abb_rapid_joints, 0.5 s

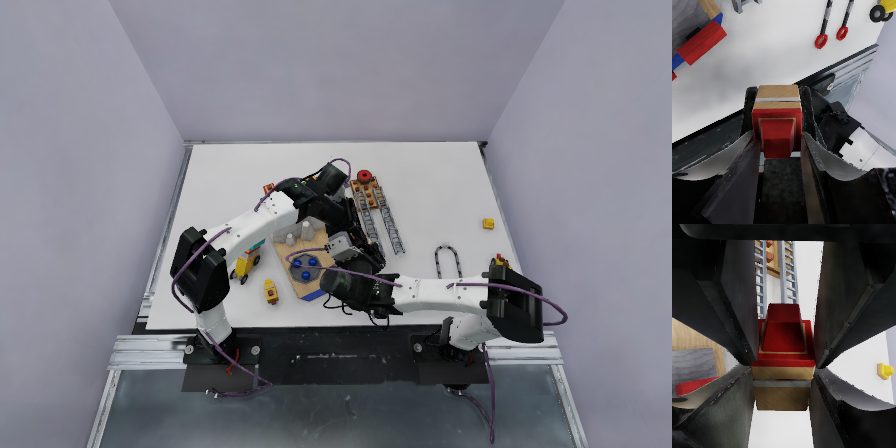R joints 73 82 45 -12 70 7, 229 -83 153, 97 -6 -23, 11 -77 63, 31. L joints -42 102 89 -45 25 -58, 237 -59 181, 5 -63 -77, 11 -77 63, 31. Camera -173 14 950, 51 -2 -86, -1 -100 1
T_ROB_R: MoveAbsJ [73.0,82.3,44.9,-11.9,70.3,6.8], vmax, fine, tool0;
T_ROB_R: g_MoveTo 30.9;
T_ROB_L: MoveAbsJ [-42.4,102.3,89.2,-44.9,25.3,-58.2], vmax, fine, tool0;
T_ROB_L: g_MoveTo 30.7;

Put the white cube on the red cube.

T_ROB_R: MoveAbsJ [72.3,84.4,41.3,-23.1,70.0,6.5], vmax, fine, tool0;
T_ROB_R: g_MoveTo 17.4;
T_ROB_L: MoveAbsJ [-39.1,98.8,91.6,-42.2,22.8,-58.3], vmax, fine, tool0;
T_ROB_L: g_MoveTo 17.0;
